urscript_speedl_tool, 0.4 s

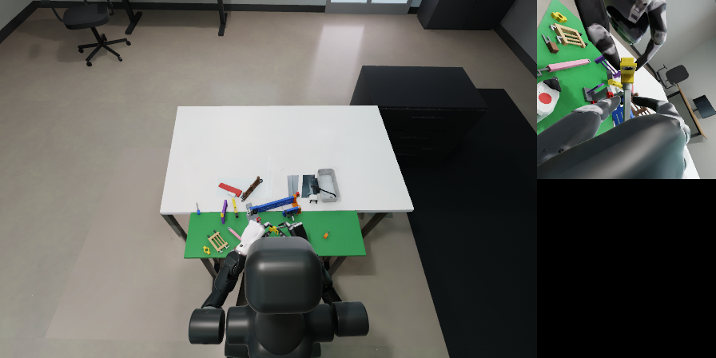R 51 1100 480, -85 20 48, 15 -79 59, 14, tips 2 94 165, 2 130 184, -10 96 122, -27 101 119, -48 106 117. L 20 1084 468, 74 50 45, 16 -78 61, 14, tips -4 106 162, -3 142 170, 7 110 114, 24 113 115, 42 111 114. Camera 1249, 1 83 56, 100 -1 0

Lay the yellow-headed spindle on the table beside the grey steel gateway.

speedl(in_tool([0.001, -0.001, -0.044, 0.02, 0.02, 0.01]), a=5) # right
rq_move(199) # right
set_thumb([0.000, 0.000, 0.000]) # right
set_index([0.000, 0.000, 0.000]) # right
set_middle([0.000, 0.000, 0.000]) # right
set_ring([0.000, 0.000, 0.000]) # right
set_little([0.000, 0.000, 0.000]) # right
speedl(in_tool([0.000, 0.000, 0.000, 0.00, 0.00, 0.00]), a=5) # left
rq_move(255) # left
set_thumb([0.000, 0.000, 0.000]) # left
set_index([0.000, 0.000, 0.000]) # left
set_middle([0.000, 0.000, 0.000]) # left
set_ring([0.000, 0.000, 0.000]) # left
set_little([0.000, 0.000, 0.000]) # left
